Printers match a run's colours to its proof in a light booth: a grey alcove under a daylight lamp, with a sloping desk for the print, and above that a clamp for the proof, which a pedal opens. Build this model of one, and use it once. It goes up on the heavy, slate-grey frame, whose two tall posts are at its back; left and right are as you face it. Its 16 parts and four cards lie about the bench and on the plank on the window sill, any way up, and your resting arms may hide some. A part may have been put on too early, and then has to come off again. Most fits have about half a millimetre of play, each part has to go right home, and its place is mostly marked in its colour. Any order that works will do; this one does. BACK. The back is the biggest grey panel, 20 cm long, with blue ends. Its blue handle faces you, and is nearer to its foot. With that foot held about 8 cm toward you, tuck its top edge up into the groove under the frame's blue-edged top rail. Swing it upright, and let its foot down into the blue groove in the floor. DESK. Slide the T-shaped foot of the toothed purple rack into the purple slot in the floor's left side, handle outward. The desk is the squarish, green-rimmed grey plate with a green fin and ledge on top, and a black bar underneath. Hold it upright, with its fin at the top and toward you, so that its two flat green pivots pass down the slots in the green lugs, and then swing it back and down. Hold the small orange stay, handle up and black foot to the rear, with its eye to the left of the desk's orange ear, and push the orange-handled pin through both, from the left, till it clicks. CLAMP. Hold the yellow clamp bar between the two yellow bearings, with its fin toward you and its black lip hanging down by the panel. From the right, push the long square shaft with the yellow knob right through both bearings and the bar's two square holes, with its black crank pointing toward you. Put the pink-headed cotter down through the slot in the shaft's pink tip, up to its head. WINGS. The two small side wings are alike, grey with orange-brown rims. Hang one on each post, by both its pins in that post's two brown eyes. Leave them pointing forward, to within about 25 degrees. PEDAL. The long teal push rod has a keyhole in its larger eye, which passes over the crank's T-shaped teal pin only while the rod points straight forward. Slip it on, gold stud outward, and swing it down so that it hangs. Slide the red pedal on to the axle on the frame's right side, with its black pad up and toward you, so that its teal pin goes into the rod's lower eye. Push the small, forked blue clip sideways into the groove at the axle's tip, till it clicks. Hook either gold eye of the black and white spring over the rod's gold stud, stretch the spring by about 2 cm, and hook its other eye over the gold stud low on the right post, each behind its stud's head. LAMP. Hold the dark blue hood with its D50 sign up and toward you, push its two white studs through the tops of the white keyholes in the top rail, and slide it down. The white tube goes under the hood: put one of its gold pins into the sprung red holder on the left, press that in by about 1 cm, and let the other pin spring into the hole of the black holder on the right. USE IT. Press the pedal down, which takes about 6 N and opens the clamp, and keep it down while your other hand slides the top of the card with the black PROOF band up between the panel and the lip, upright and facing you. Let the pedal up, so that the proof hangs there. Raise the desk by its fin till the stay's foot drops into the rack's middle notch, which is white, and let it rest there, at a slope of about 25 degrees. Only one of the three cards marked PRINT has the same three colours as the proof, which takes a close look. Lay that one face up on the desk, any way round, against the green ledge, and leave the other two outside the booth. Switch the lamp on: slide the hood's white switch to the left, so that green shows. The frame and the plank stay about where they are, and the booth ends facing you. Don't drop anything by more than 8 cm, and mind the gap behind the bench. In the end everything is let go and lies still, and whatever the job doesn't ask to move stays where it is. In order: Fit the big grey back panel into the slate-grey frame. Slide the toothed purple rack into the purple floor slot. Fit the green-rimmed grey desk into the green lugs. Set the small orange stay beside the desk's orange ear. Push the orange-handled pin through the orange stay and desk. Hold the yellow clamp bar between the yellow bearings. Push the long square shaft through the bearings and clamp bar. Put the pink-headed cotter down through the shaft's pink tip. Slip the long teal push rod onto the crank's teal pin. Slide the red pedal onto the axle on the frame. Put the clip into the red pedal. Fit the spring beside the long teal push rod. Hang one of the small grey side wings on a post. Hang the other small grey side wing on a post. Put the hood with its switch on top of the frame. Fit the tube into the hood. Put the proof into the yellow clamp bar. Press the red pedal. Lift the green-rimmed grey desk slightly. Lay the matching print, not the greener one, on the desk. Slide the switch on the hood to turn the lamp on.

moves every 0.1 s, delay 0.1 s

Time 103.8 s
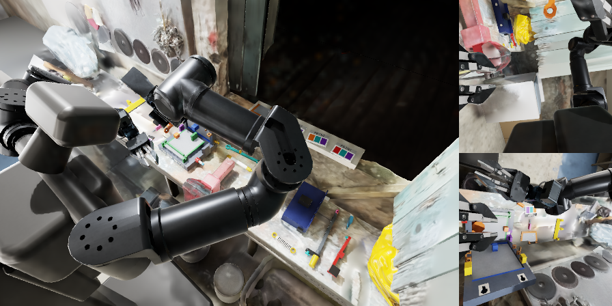C551 R449634398469572561562467571016e523598319 L433674381558509419419516444020e333627424

L474523577533508519500e489474500
L472513581529503520500e489477498
L471501577524499519500e489480496
L472493568519497516500e489484495
